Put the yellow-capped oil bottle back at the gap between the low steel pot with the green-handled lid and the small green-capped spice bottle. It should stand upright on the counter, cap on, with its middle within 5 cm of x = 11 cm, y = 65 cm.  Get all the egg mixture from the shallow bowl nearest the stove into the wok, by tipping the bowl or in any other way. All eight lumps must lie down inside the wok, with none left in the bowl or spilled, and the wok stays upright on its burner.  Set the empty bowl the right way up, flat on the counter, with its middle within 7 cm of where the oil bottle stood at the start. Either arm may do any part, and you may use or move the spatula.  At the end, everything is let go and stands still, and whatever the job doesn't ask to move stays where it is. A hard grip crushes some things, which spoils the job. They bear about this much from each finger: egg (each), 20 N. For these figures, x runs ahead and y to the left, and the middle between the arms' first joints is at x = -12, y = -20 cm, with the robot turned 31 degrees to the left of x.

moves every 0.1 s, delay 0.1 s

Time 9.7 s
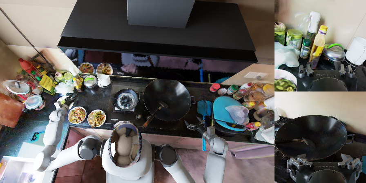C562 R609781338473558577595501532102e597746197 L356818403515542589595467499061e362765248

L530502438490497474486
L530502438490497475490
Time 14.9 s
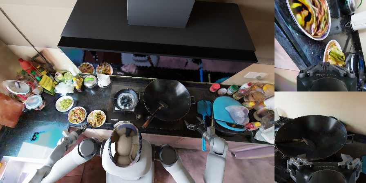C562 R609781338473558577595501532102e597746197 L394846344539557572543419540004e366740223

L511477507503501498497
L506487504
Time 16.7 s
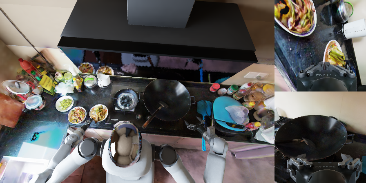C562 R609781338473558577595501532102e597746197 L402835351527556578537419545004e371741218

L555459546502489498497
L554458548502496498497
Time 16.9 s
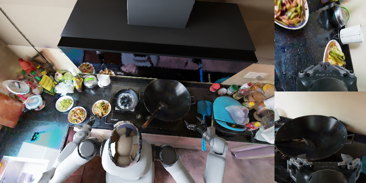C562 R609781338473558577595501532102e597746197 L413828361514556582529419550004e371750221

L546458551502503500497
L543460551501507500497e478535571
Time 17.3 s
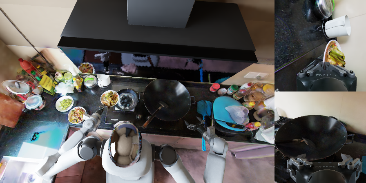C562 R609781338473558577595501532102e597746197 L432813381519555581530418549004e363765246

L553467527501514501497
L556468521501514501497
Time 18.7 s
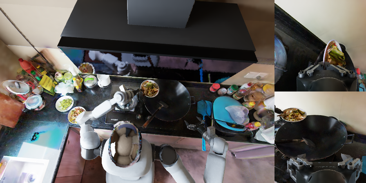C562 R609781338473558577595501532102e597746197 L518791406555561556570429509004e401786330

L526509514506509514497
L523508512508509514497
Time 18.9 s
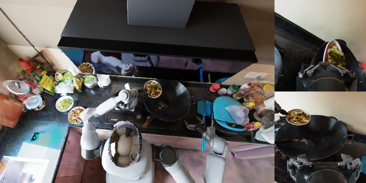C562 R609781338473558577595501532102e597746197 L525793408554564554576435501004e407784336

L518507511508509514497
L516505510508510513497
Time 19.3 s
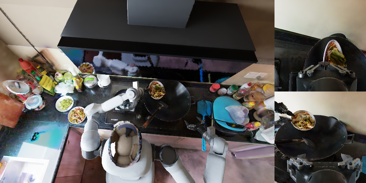C562 R609781338473558577595501532102e597746197 L533795411550568554585451482004e415778343

L507496514509508511497e504473518
L505495514509508511497e501469518
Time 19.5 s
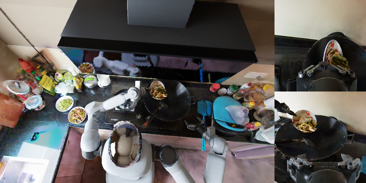C562 R609781338473558577595501532102e597746197 L536795412549568554587459472004e417774346

L504492513510508511497
L503492513511508510497
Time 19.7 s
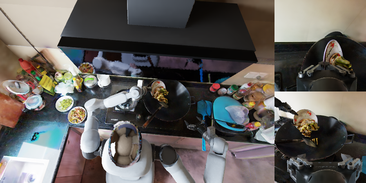C562 R609781338473558577595501532102e597746197 L537794414548568555587467464004e417768350

L505488510511508509497e500470513
L504486508511508510497e499464515
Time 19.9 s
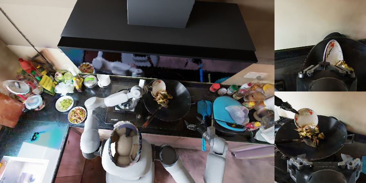C562 R609781338473558577595501532102e597746197 L539792415548567557586476456004e418764352

L503484509513507510497
L503485509513507510497
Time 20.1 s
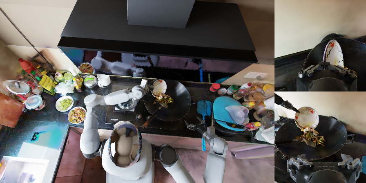C562 R609781338473558577595501532102e597746197 L541788416547565559585485449004e418757355

L504487505510506508497e501469509
L503487505509505506497e499464509
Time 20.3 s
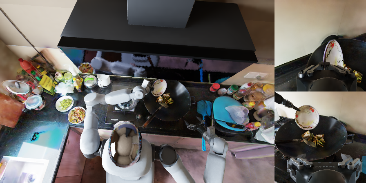C562 R609781338473558577595501532102e597746197 L542786416547564561582494443004e418753356

L499490507507503505497
L497495507505501504497
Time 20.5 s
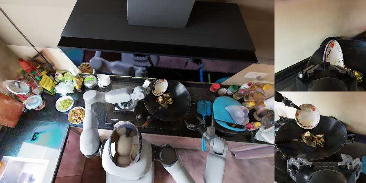C562 R609781338473558577595501532102e597746197 L544783416547562562580500440004e418746358

L497497506503500502497e499485502
L497498505e499487502
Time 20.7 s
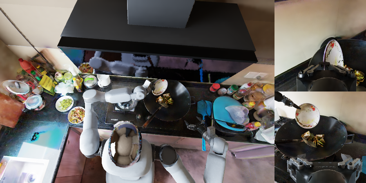C562 R609781338473558577595501532102e597746197 L544783417547562563579503438004e418744358

L496498507
L495499507
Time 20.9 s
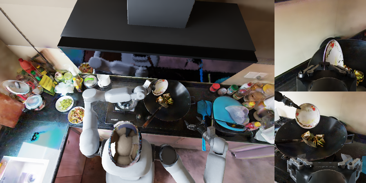C562 R609781338473558577595501532102e597746197 L544782416547562563578503438004e418742359

L496499506
L497499505
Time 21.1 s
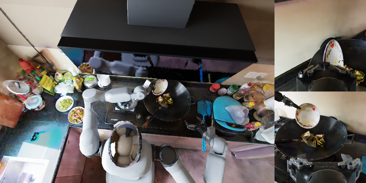C562 R609781338473558577595501532102e597746197 L544783417547562563579503438004e418742359

L498499504
L498499502
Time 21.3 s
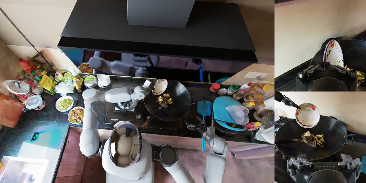C562 R609781338473558577595501532102e597746197 L543782418547561564579504439004e418742359

hold
hold
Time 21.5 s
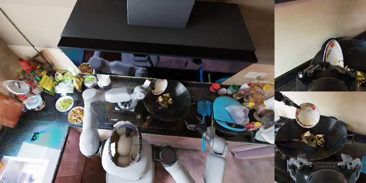C562 R609781338473558577595501532102e597746197 L543782418546561564579504439004e418742359

hold
hold
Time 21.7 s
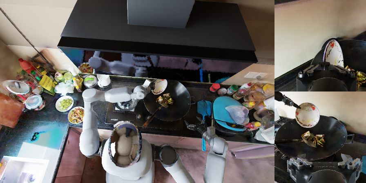C562 R609781338473558577595501532102e597746197 L543782418546561564579504439004e418742359

L497500498499497498497
L494500497497495496497
L488500492493490490497e489502497
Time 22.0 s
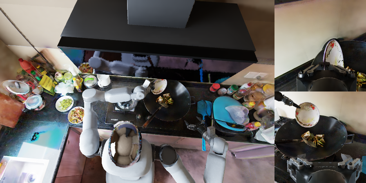C562 R609781338473558577595501532102e597746197 L542782418545561565581502442004e417742359

L482498490490485486497e485507495
L476498487488481484497
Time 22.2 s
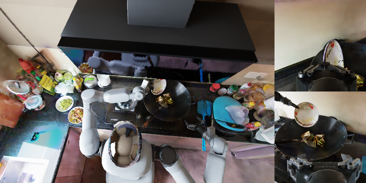C562 R609781338473558577595501532102e597746197 L538782417544561566586492450004e415743358

L475498484486479480497
L473498483485478479497
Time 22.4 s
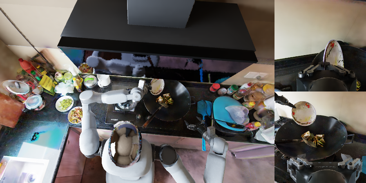C562 R609781338473558577595501532102e597746197 L534782416542562566590481460004e412745357

L472497483485478479497
L472497483486478479497
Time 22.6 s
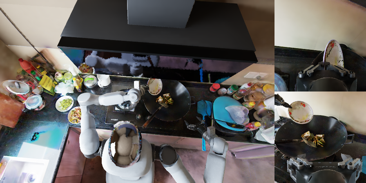C562 R609781338473558577595501532102e597746197 L526782412540563567590460484004e407752354

L470498483487478480497
L462502483490479481497
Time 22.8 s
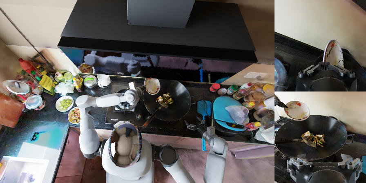C562 R609781338473558577595501532102e597746197 L521781410538564567586449499004e404755351

L455504484493479481497
L444509484497480483497
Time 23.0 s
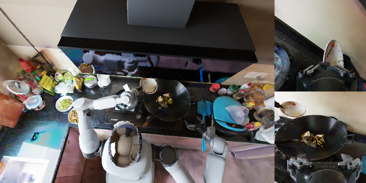C562 R609781338473558577595501532102e597746197 L511782407535564569574436521004e397760346

L440510484500480484497e450516454
L437512483501480485497
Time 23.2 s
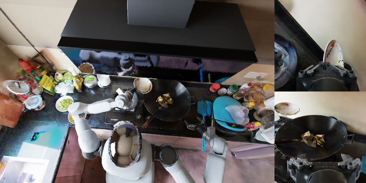C562 R609781338473558577595501532102e597746197 L498785405531561573561429534004e388764338

L437512483501481485497
L437516484501483488497e460517433
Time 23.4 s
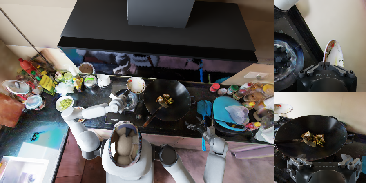C562 R609781338473558577595501532102e597746197 L484788402526558578547422542004e378766327

L438521484501485491497e469522427
L440528483500487494497
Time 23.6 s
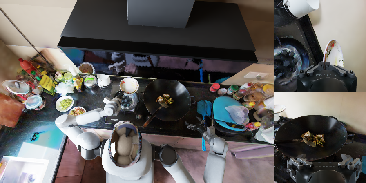C562 R609781338473558577595501532102e597746197 L474790401522555580538419545004e371768317

L439531484500489497497
L441533485500490499497
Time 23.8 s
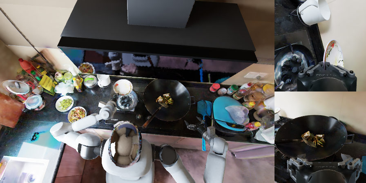C562 R609781338473558577595501532102e597746197 L461796398516554582530418549004e365771302

L440535485500490500497e484490436
L440536485500490500497e488485441
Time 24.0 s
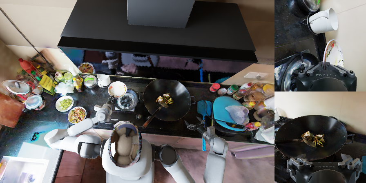C562 R609781338473558577595501532102e597746197 L446804394509554584524417551004e359768285

L438537485500490501497
L438537486500490501497
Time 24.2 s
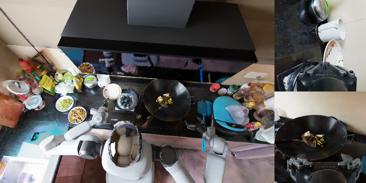C562 R609781338473558577595501532102e597746197 L437810392505554584521417552004e358766276

L438537486500490501497e508502442
L438537487499490501497e519516438
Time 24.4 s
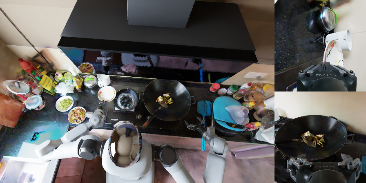C562 R609781338473558577595501532102e597746197 L422819388498554584517417553004e357762264

L437538487499489500497
L444534495500491501497
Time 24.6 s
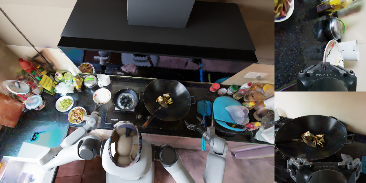C562 R609781338473558577595501532102e597746197 L410826386491555583513418555004e360765253

L453533499500492500497e522522474
L465530509500493500497e524532486
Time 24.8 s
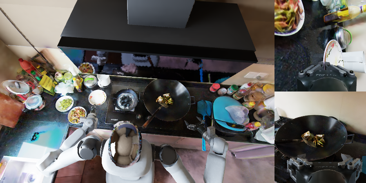C562 R609781338473558577595501532102e597746197 L400833385486554583510418556004e363768247

L474529515500493500497
L484524519501496500497
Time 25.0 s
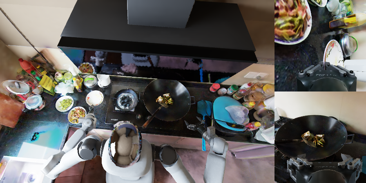C562 R609781338473558577595501532102e597746197 L394838386483555582507418557004e367773244

L489523516500497500497
L494517511e518523502
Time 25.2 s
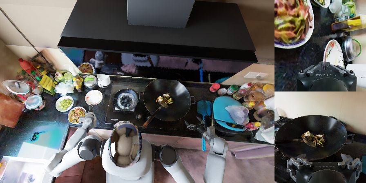C562 R609781338473558577595501532102e597746197 L390844390480554581505418556004e370778247

L497512506e519521496
L499509502
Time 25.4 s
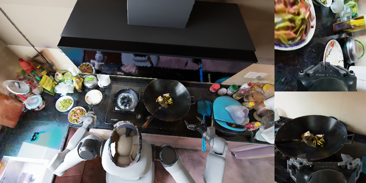C562 R609781338473558577595501532102e597746197 L389847392479555581505418557004e373782248

L498503502
hold
